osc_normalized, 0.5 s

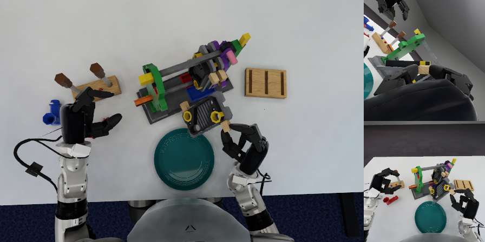R 244 -105 157, 71 69 13, 39 -54 75, 18, tips -12 68 124, -12 95 121, -48 41 56. L 296 163 188, 45 -84 -30, 75 16 65, 45, tips 11 50 125, 12 103 133, 47 35 55. Camera 155 15 692, 20 -1 -98, -3 -100 1

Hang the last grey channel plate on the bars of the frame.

[0.008, 0.046, 0.005, 0.044, 0.043, 0.007, 1.00, 0.000, 0.000, 0.000, 0.000, 0.000, 0.000, 0.000, 0.000, 0.000, 0.000, 0.000, 0.000, 0.000, 0.000, 0.000, -0.06, 0.000, 0.000, 0.000, 0.000, 0.000, 0.000, 0.000, 0.000, 0.000]
